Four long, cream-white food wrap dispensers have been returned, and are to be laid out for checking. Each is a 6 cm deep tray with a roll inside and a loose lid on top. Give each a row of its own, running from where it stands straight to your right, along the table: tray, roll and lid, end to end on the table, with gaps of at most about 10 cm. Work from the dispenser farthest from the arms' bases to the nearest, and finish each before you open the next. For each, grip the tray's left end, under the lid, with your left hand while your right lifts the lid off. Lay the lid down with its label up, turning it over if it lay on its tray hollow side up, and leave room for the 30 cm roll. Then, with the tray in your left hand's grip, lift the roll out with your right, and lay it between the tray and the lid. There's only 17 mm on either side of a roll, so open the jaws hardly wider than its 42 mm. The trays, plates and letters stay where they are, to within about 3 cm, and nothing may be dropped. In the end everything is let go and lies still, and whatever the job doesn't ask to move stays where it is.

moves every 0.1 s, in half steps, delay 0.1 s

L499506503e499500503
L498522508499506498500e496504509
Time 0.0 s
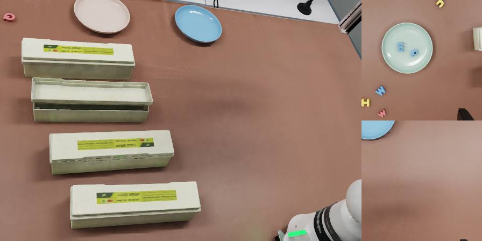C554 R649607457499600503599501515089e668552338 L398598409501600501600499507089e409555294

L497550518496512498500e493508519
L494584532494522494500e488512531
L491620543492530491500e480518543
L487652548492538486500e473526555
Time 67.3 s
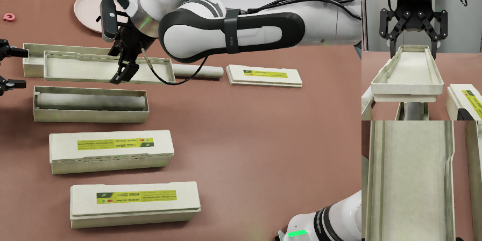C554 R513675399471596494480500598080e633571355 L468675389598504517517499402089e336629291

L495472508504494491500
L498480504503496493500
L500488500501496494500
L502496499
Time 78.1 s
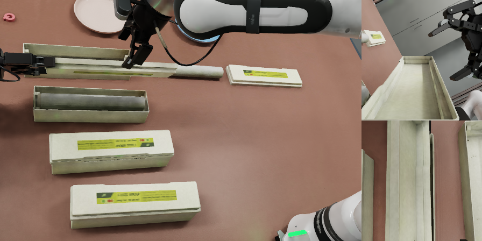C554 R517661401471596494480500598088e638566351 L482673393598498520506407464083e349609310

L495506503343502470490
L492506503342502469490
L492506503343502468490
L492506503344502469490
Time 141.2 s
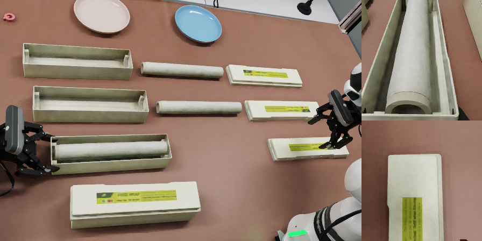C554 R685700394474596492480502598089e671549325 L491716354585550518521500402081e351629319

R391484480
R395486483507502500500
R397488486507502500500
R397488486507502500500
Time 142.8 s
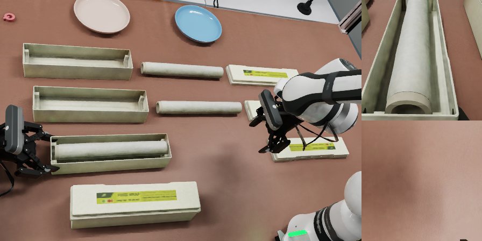C554 R628701381481598494478502598089e658550307 L491716354585550519521500402081e351629318

R378490489501502506500
R377492487500500507500
R375498484498500508500
R375502484497500507500
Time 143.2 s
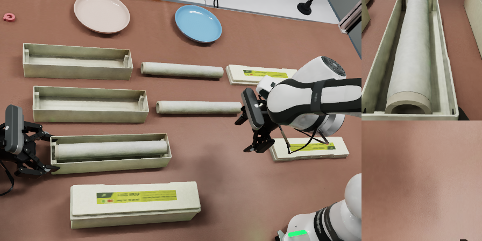C554 R614699379482598497478499598089e656550306 L491716354585550519521500402081e350629318

R373504482497500507500
R372506480494500506500
R372504480494500506500
R373504482493500507500
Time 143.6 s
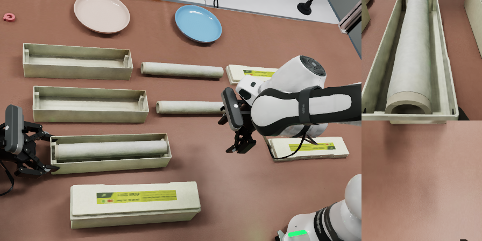C554 R598699376484599499478498598089e655551311 L491716354585550519522500402081e350629318

R375504484493500507500
R375504484493500507500
R375504484491500508500
R373504482491500508500
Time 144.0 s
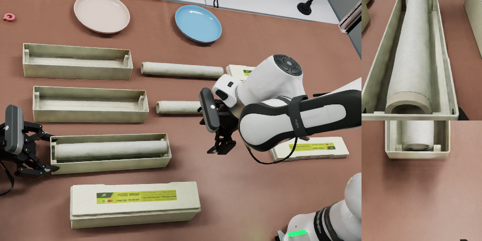C554 R586699373486599500478497597089e654551319 L491716354585550519522500402081e350629318

R374504479489502509500
R373504478489502509500
R375506476488502507500
R378508477489500505500
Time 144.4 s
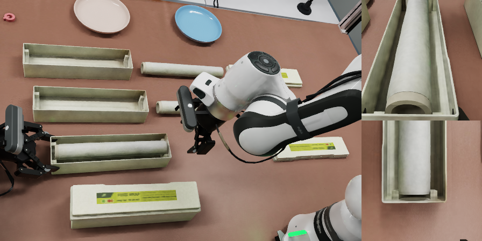C554 R570699371485599500478496597089e654553333 L491716354585550519522500402081e350629318

R382510477489500502500
R387512478490500499500
R389512480492500498500
R390514481493500497500
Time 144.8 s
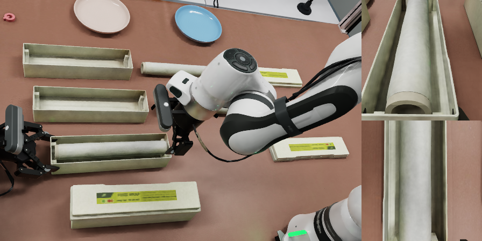C554 R553698367482598499478497597089e648557342 L491716354585550519522500402081e350630318

R391516483492500495500
R399516485494500494500
R419518491494500494500
R431518496495500496500
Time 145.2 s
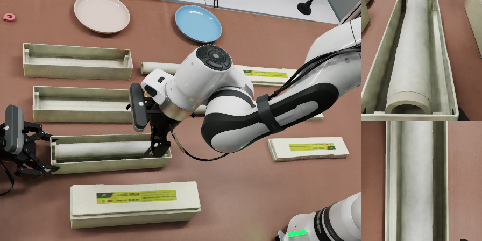C554 R541698364483599498478498597089e642561346 L491716354585550519521500402081e350630318

R441520496495500496500
R448518497497500495500
R454518498497500495500
R463516497497500495500
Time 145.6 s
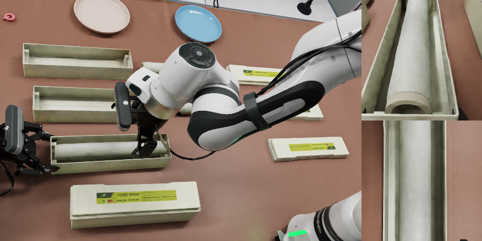C554 R533698363483599498478498597089e638564348 L491716354585550519521500402081e350630318

R468516498497500495500
R471516499
R471516499
R471516499
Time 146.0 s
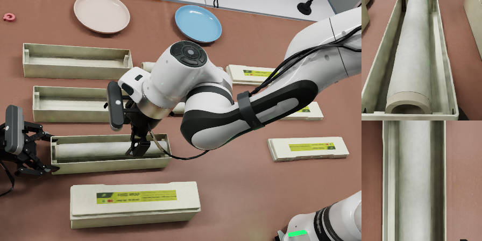C554 R530698362484599498478499598089e636566349 L491716354585550519521500402081e350630318

R468518498
R474518500
R481518500
R487518501
